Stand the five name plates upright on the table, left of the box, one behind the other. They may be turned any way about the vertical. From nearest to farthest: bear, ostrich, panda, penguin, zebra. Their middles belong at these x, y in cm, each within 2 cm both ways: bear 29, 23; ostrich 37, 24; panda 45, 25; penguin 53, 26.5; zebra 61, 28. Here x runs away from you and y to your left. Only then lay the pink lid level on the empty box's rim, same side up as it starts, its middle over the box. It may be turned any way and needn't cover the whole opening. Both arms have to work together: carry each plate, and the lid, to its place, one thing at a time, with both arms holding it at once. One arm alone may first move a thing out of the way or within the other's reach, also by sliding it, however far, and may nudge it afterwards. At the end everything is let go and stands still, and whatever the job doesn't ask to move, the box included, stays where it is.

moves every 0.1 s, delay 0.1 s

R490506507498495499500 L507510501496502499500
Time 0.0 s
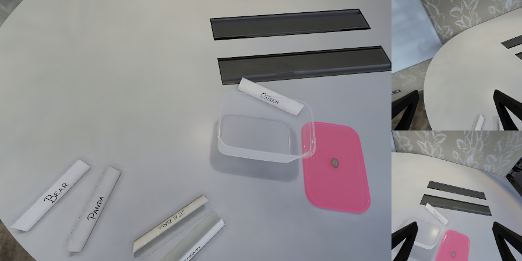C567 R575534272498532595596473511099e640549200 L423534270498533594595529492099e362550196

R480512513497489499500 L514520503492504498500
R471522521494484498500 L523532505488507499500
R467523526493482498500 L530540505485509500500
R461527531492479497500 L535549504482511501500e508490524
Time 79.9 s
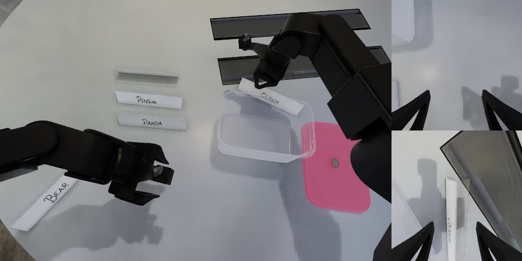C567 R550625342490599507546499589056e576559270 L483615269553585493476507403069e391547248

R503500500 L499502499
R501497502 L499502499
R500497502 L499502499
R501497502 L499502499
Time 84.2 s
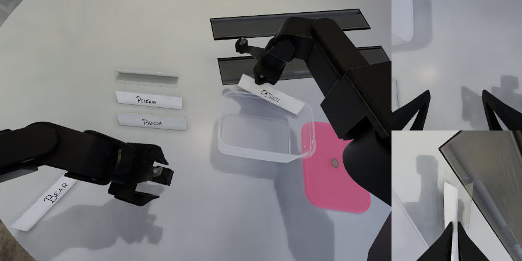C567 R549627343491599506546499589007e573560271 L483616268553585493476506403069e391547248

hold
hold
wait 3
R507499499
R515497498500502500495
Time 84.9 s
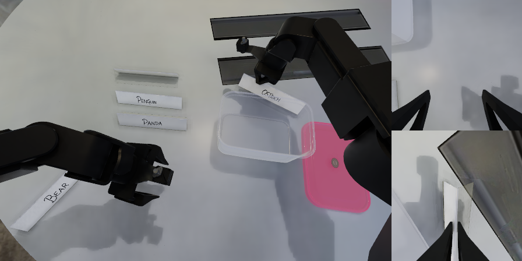C567 R549627343491599506547499588006e574560271 L483616268553585493476506403069e391547248

R526495497500505500495
R531493496501505500495
R533492496501505500495
R533492495500505500495
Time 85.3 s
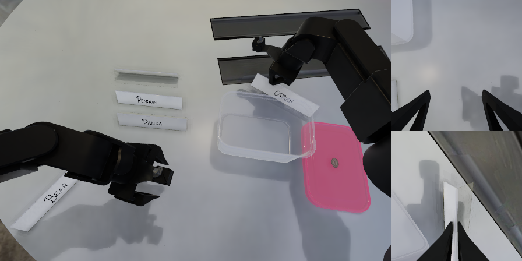C567 R561626342491599507553499585006e581559269 L483616268553585493476506403069e391547248

R526494496500504500495
R527496495501504500495
R530498494501505500495
R533498494500505500495e515493492
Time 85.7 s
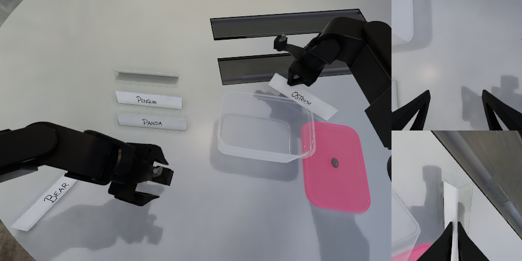C567 R573624340492599507559499581006e590558265 L483616268553585493476506403069e391547248

R533499490500504499495e518492490
R534499486500504497495
R534501483500504498495
R529503477499502498495
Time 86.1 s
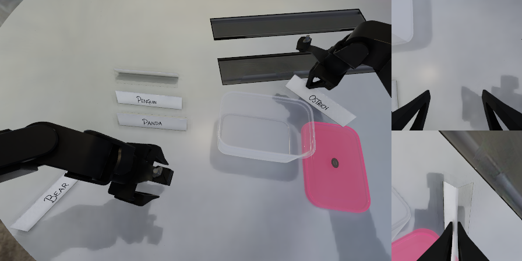C567 R586623336491599508565499576006e599556260 L483616268553585493476506403069e391547248

R521502473499500498495
R516501473
R514501469
R509502466
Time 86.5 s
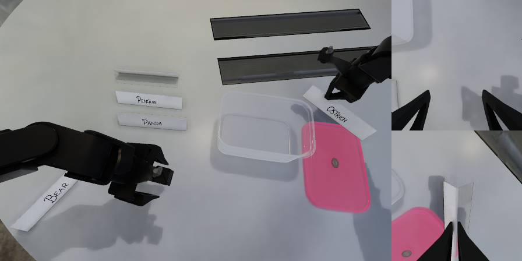C567 R596623327492599508568499574006e611555251 L483616268553585493476506403069e391547248

R507502465
R503503464500497499495
R500503463500497499495e521491471
R498502463499495499495e518491473
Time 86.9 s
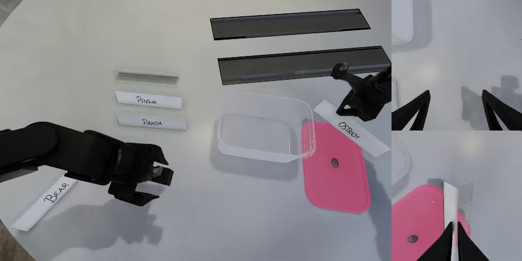C567 R600623314492599509568499573006e622553239 L483616268553585493476506403069e391547248

R497501463499495499495
R494503462499495499495
R495504462499495499495
R493503463500495499495
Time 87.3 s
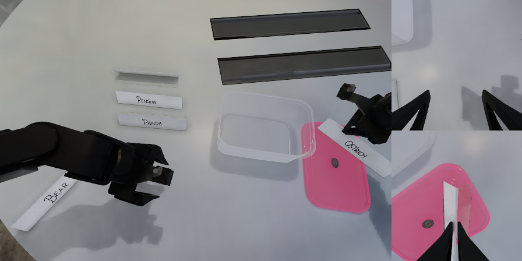C567 R600623300491599509565499576006e630551227 L483616268553585493476506403069e391547248

R491502462500495499495
R489502463499495499495
R486503464499494499495
R483503464500493499495
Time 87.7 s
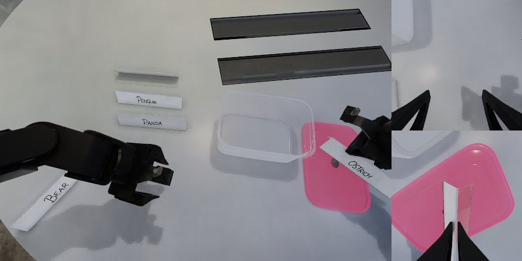C567 R598623286491599509562499578006e635551216 L483616268553585493476506403069e391547248

R483503465500494499495
R478503468499494500495
R473503470499493499495
R473503473499492499495
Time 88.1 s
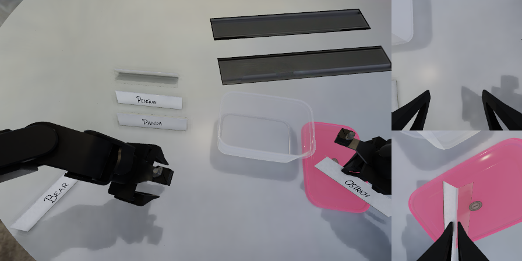C567 R591623274491599508558499582006e638552209 L483616268553585493476506403069e391547248

R471503475499492499495
R469504477500493499495
R467504478500492500495
R464505481499492500495
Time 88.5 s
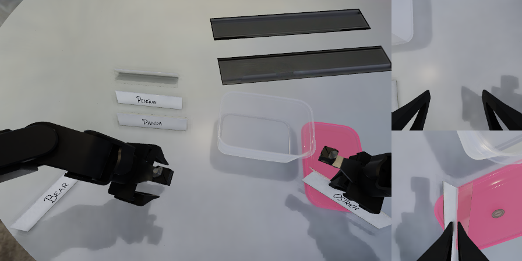C567 R581622266491599508552498585006e638552209 L483616268553585493476506403069e391547248

R461506486498492499495e490495528
R460507487498491499495e487494533
R461504489499491499495
R461502492500492500495
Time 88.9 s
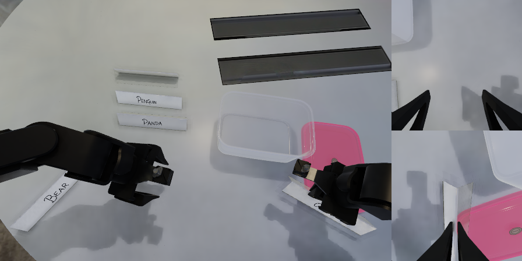C567 R568624262491599507547498588006e634551218 L483616268553585493476506403069e391547248

R461504492499492500495
R461505492498492500495
R460506491498492500495
R461506492498492500495
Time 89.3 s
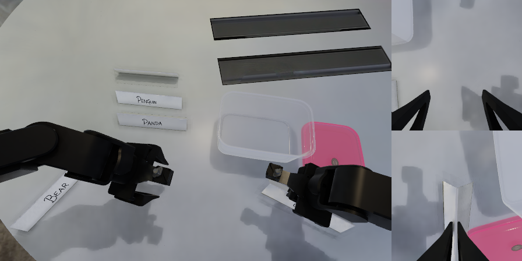C567 R555623261491599507541497591006e628550230 L483616268553585493476506403069e391547248

R460504492498492500495
R460504493499493500495
R461504492499492500495
R463506491498492500495e466498534
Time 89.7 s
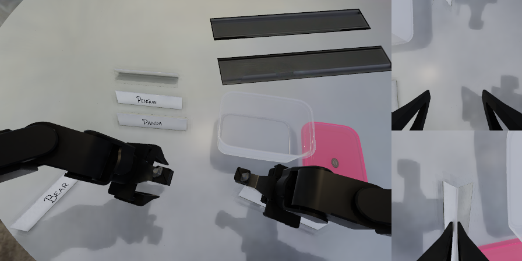C567 R540624260491599507535497594006e618550243 L483616268553585493476506403069e391547248

R466506493498494501495e467497530
R472506494499494499495
R484503497500496499495
R487506497500497499495
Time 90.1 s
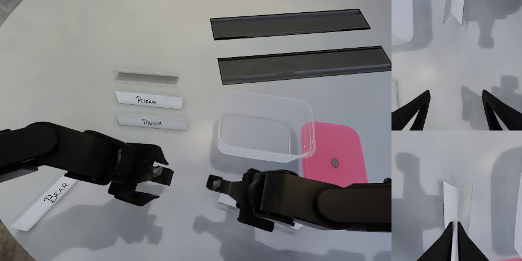C567 R529625258490599505528499596006e607550254 L483616268553585493476506403069e391547248

R488509498
R486511496499497500495
R489512496499497500495
R493511498
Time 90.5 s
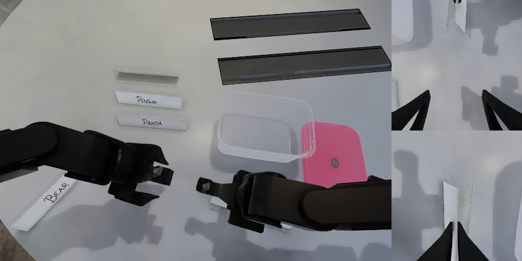C567 R524626258489599505526498596006e603550257 L483616268553585493476506403069e391547248

R495512498
R496513498
R498515497
R498512497
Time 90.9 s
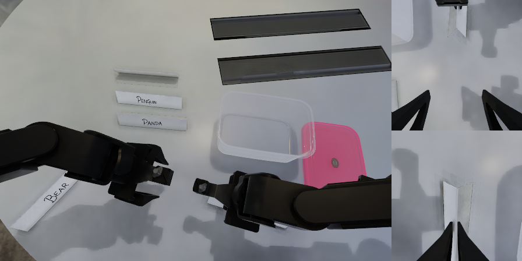C567 R523628258489599505526498597006e601552258 L483616268553585493476506403069e391547248

R498509497
R498507498
R498507498
R498507498
R498506497
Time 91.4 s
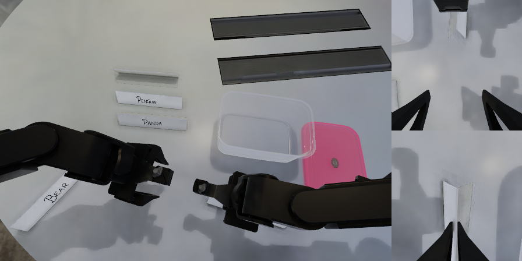C567 R523630258489599505526498597006e600553259 L483616268553585493476506403069e391547248

R499504498
R499502500
hold
hold
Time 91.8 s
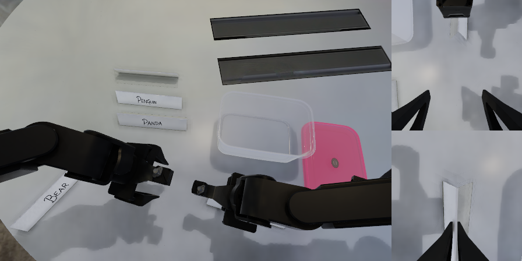C567 R523631257490599504525498597006e600553259 L483616268553585493476506403069e391547248

hold
hold
R500500500500499500540
R500500500500499500540
R500498500500500499540
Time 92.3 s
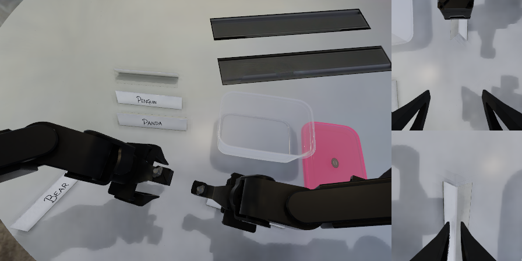C567 R522631257490599504525498597024e600553259 L483616268553585493476506403069e391547248

R500497499500500500535
R511492496500500503522 L514504496
R524487494501500505510 L528507493
R526487496501502504500 L528507487499504499500
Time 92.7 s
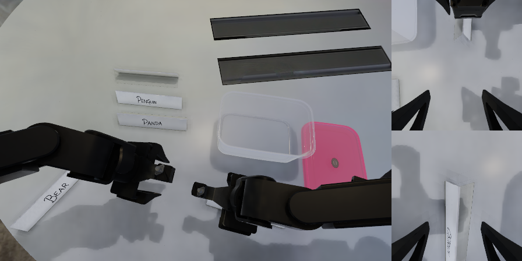C567 R524631256488599503524500597069e602553258 L485617269553585495480507402069e392548249

R525489497502501505500 L530507484499505499500
R524492494502499506500 L531508490
R526495496502502504500 L528506489
R524495497502501504500 L529506486499503500500
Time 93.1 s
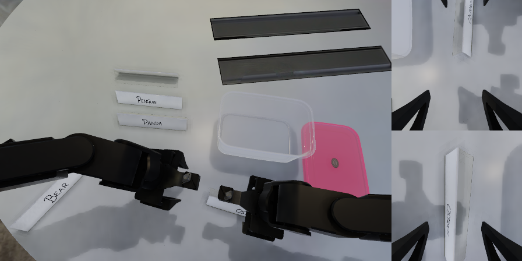C567 R534628255481598505525500597069e615552246 L496620266553585494478507403069e400551256

R520494494502499505500 L526505491
R524494496502502504500 L527506488
R516495498502501502500 L519503489499503499500
R511495499502500502500 L514502492
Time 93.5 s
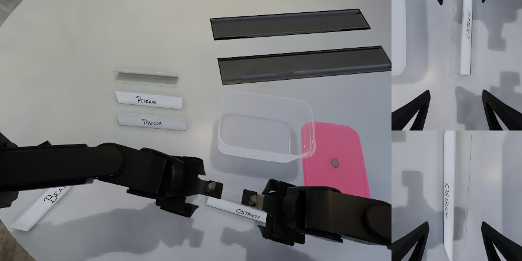C567 R542628253476597505525501597069e625552236 L505623263553585493477507403069e408553261

R510495498502500503500 L514501496
R514495499502502502500 L516502494
R511495499 L514502494
R508495500502500502500 L511502496
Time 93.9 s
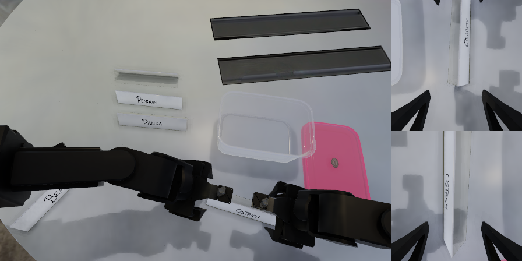C567 R545628252473596506525501597069e628553230 L509624262553584493477506403069e412554263

R508495500 L511501497
R510496501 L511501497
R508495501501501501500 L511501497
R507495501 L509501498
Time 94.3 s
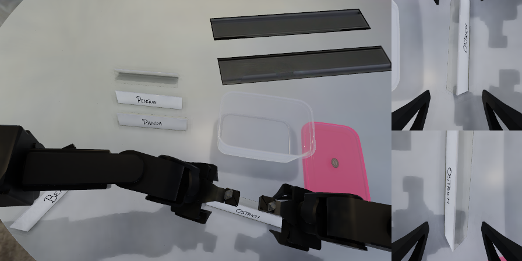C567 R547628250471595506523501597069e630552226 L512625261553584493476506403069e414555265

R506496503 L507500499
R504496503 L504500500
R503496503 L503499501
R502496503 L503499501
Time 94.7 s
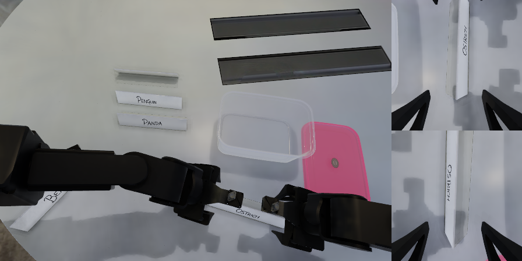C567 R548628250470595506524502597069e631552225 L513625260553584492476506403069e416556265

R503496503 L503499500
R503496503e504501493 L502500500
R502497502
R500498502
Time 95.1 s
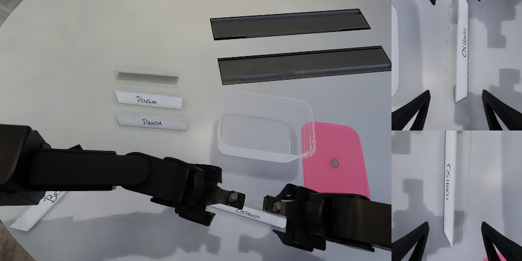C567 R549627251470595507524500597069e632552224 L514625260553584492475506403069e416556265

hold
hold
hold
hold
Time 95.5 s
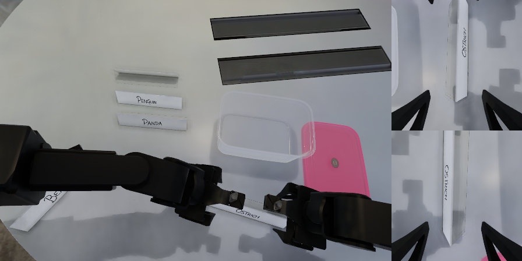C567 R549627251470595507524500597069e632552224 L514625260553584492475506403069e416556265

hold
hold
R502511498500501501500 L502508500500501500500
R504521497500502501500 L503516500500502500500
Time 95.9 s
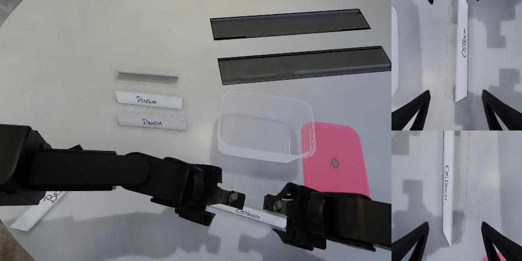C567 R549627251470595508524500597069e632553224 L514625260553584492475506403069e417556266

R505524495 L502520501500502501461
R503522496499502499500 L500518502500500501461
R501515498499501499489 L498514503501500501474
R500511496498500500489 L498510501501500501495
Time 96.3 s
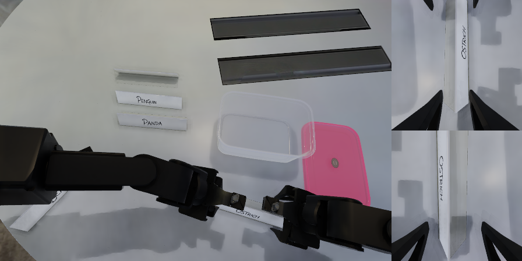C567 R550634251470595509527499596067e632556224 L516630259554584490473506404031e418560267

R499506498500500500494 L498506502
R499505498 L498504501
R498504497 L498503501500500501471
R498503497 L498503501500500501471
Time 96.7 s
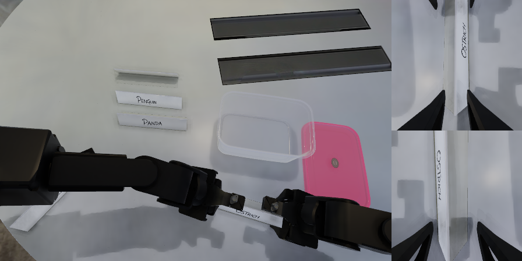C567 R551636251470595509528499596058e632557224 L516632259553584491473506404022e419561267

R498502497 L498503502501500501485
R498502498 L498503501500500501490
R498502498 L498503501500500501490
R498501498 L498502501500500501491
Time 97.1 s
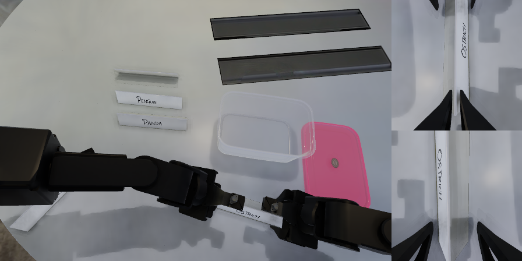C567 R551637251470595509528500596058e632557224 L516632259554584491473507404010e419561267

R498500499 L498500501
L498498501
Re501505498 L498495501
Re502505498 L498493501
L499491501
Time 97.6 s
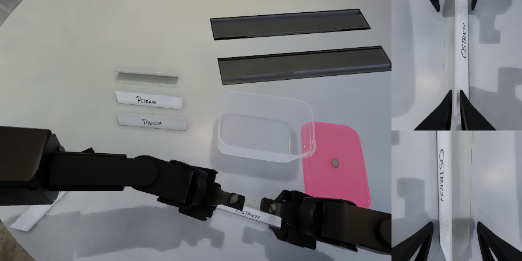C567 R550637250470595508528500596058e632558225 L516631259553584490473506404010e419561267

R501498502 L500489501
R501498502 L500486501
R501499501 L500484500
L501484500501500498494
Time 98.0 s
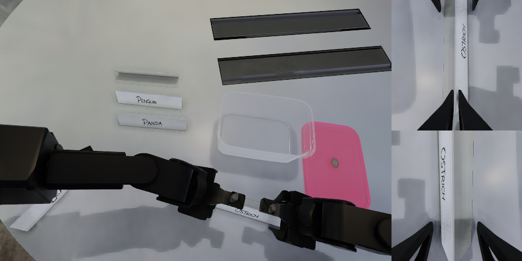C567 R550637250470595508528500596058e632559225 L515630260552585490474505404006e419559267

L501484500501500498495
L500484499501501499495
L501483499
L502485498
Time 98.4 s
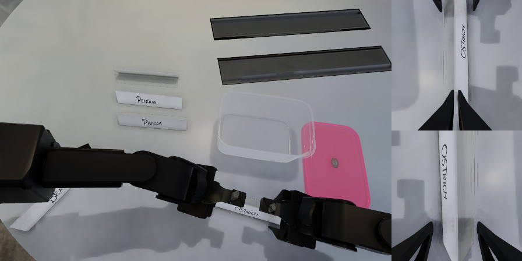C567 R550637251469595509527500596058e632559225 L515629261551585491474505404005e419557266

L501488497
L501490496
L501490496
L501489496
L501489496
